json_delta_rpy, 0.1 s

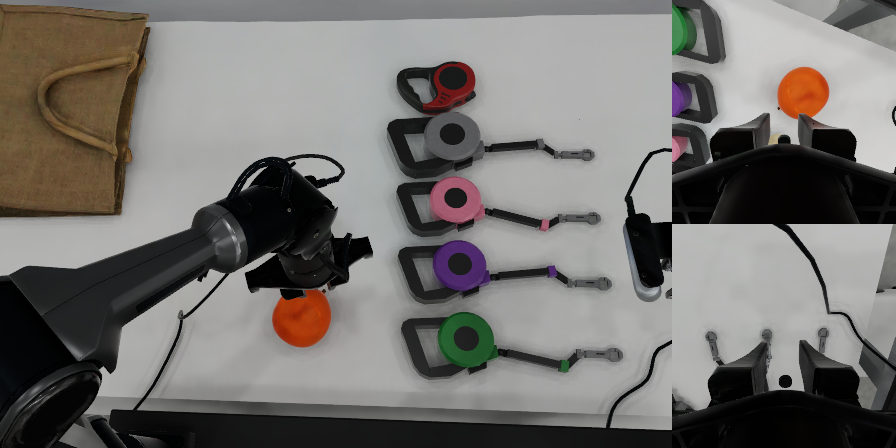R 249 -331 132, 0 1 -100, -100 0 0, 30. L 225 107 148, -1 2 -100, -33 94 2, 28. Camera 10 15 864, 38 9 -92, 5 -100 -7

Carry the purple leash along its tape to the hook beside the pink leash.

{"left": {"position": {"x": 0.2, "y": -0.3, "z": 0.4}}}
